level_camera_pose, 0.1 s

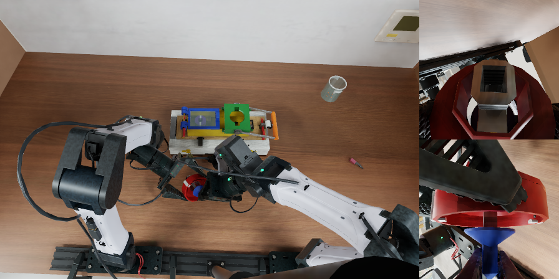R 2 712 193, -64 77 -7, 77 64 4, 10. L -27 735 224, 81 40 -43, 58 -45 68, 79. Camera 836, 2 89 45, 100 -2 0
R500678298436577493577564504010 L493684306581540457558455568079

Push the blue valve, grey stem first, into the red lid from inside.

R500679300437578494578563504000 L494683306581539457558454568038
